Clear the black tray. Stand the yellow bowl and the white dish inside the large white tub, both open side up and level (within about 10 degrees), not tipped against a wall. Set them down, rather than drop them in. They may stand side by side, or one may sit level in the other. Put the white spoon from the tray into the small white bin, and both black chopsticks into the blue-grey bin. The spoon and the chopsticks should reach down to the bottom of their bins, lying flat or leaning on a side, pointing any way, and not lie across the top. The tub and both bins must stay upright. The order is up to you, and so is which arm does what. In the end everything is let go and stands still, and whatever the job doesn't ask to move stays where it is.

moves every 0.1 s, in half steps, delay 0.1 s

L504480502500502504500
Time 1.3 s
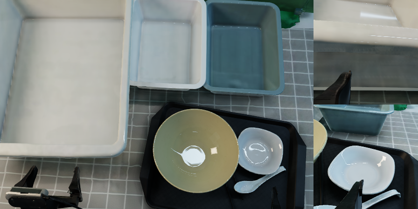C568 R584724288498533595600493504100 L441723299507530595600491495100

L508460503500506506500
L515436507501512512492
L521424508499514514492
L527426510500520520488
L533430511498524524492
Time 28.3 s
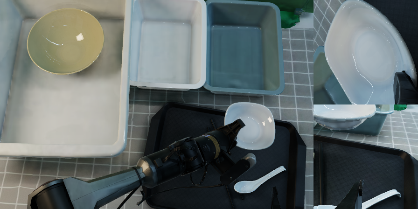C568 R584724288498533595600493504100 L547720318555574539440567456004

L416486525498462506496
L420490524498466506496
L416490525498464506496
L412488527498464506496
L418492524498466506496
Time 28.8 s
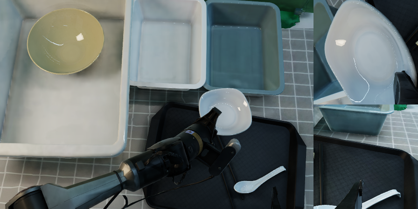C568 R584724288498533595600493504100 L533715323544574550452567443004

L414490525500464506496
L410490527500462506496
L418492524500466506496
L414490525499464508496
L408490525499462508496
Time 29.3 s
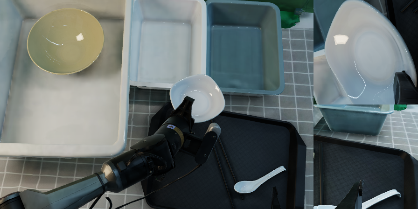C568 R584724288498533595600493504100 L519711328532574559467567434004

L415492523499464508496
L412490525500464506496
L408488525500462506496
L415490523500466506496
L411490523499464508496
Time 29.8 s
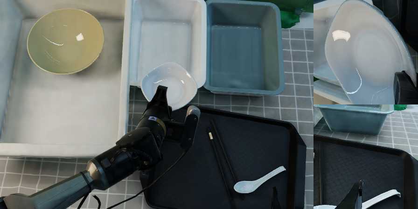C568 R584724288498533595600493504100 L504707333517574565483567428004

L408488523499460508496
L415488521498464506496
L411486521500462506496
L408488523502460506496
L417492518502464506496
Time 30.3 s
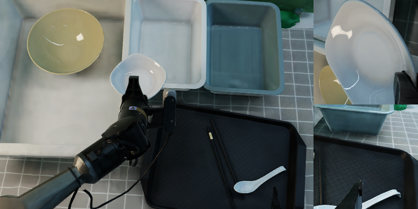C568 R584724288498533595600493504100 L489704337501575566500566425004

L413498517500464506496
L407506515500462506496
L417510510500464506496
L412518507500462506496
L406526505498462506496
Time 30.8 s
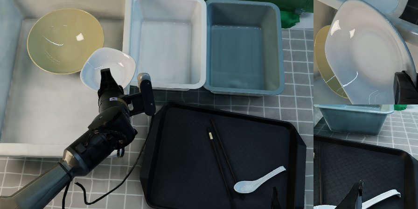C568 R584724288498533595600493504100 L474704341486575565518567427004

L414526503498466506496
L410528501499464508496
L406530501499460508496
L414526501499464508496
L414534499499462508496
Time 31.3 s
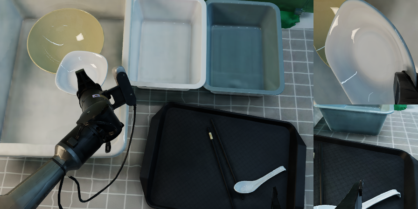C568 R584724288498533595600493504100 L460708343472575561534567434004

L411542495497458508496
L425542494495464508496
L427548488495462508496
L425556484495460508496
L437548485495466508496
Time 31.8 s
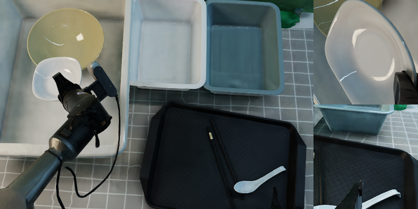C568 R584724288498533595600493504100 L446715343459575552550566444004

L436554481495464508496
L432560479495460510496
L444552478495466510496
L446558480495468510496
L444564482497468512496
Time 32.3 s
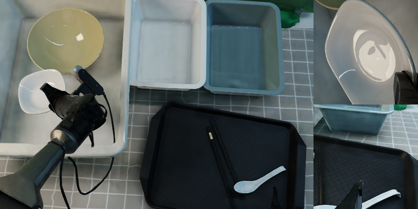C568 R584724288498533595600493504100 L437725341449576540562565456004

L453554484497474512496
L461556487497478512496
L467554492499482512496
L471554494499484512496
L477538492499490510496
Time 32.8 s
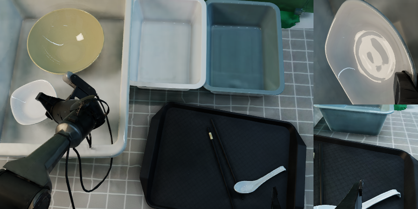C568 R584724288498533595600493504100 L431736340441574531566567467004

L481530493499494510496
L483528493497494510496
L483530493497494510496
L485528491497494510496
L485524493497496508496
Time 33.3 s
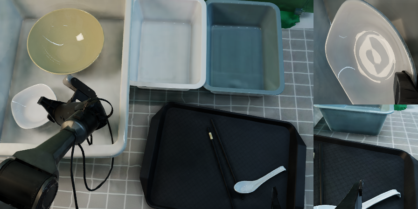C568 R584724288498533595600493504100 L430742341438573529567568470004

L485516491497498508496
L485516491497498508496
L485518489497496510496
L485522489495494510496
L485516489495496508496
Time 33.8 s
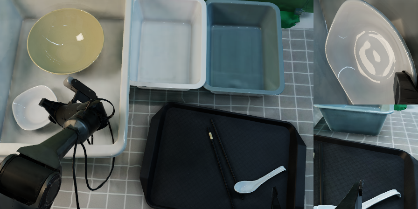C568 R584724288498533595600493504100 L429745341437573528567569472004

L485508489495498508496
L487504491497498508496
L487502491497498508496
L487502491497498508496
L487502491497500508496
L487502491497500508496
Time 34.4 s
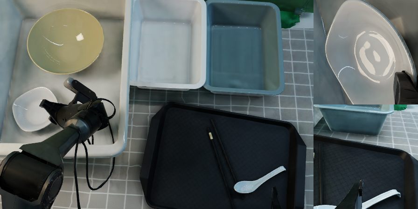C568 R584724288498533595600493504100 L429746341437573527567569472004

L489502491496498506496
L491500493
L496500494
hold
hold
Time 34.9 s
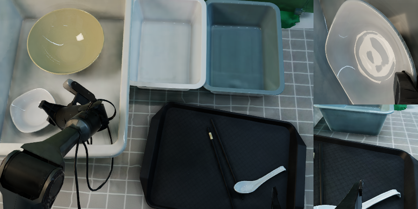C568 R584724288498533595600493504100 L428746340435571526565570471004

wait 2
R496504506494498500494 L500500500500500500522
R495506514488498499494 L500500500500500500522
R490510523482496497487 L508490497500500500516
R486504531478494498490 L516482495
R483500537476492498482 L528468494502500494500
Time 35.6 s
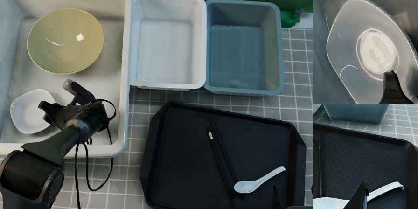C568 R584728289498542591600493506088 L427746339434570525564571471024

R481500542472492496487 L538456495503500486500
R477504542470490496484 L548446496508498475500
R475506542470490496490 L552440498512498469500
R469510539468492496490 L560436497515496463500
R465512535468492496495 L564434499519494458500
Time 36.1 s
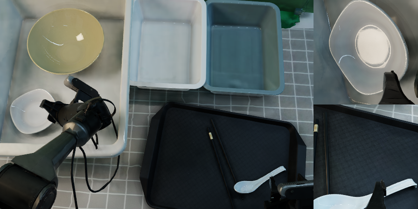C568 R580730296493562578599493513062 L434737337441576527573564476024

R458518527466492497500 L570434499521494454500
R454522522463494495500 L572434498520494452500
R443524516461494495500 L574434498520496452500
R437524513461494495500 L578434498522496452500
R431524511461494495500 L582436500525496454500
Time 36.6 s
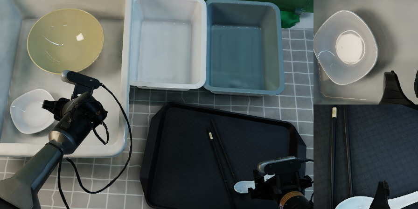C568 R570734301490579560598496521059 L446725336462586534589544488024

R425526510463494495500 L588438499527494454500
R444520504472498496500 L568452503519496464500
R450518506476500496500 L572454502521496466505
R452516508478498498500 L579454504523496466505
R455514510480498498500 L577454504522496468500
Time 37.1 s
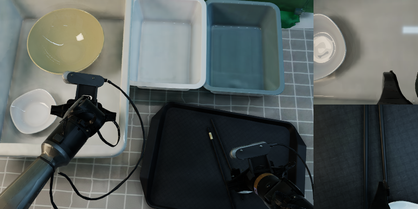C568 R557739303491590542597498526059 L458716334479588542597524498027

R461512509482498497500 L573456506522496468500
R469510508486496497500 L565460505520496470500
R475508508488496497500 L559464506518496475500
R478508506490496497500 L553466506516498477500
R484506503492498497500 L543470507513500481500
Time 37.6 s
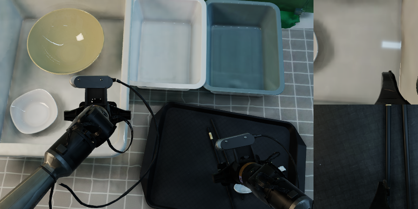C568 R550740305490594533596500527059 L468711333489586549599510505028

R490504501494498496500 L537470509513502483505
R494504500 L535472509513502485505
R496502500 L537472507513502485500
L537472507513502485500
L535470509513502487500
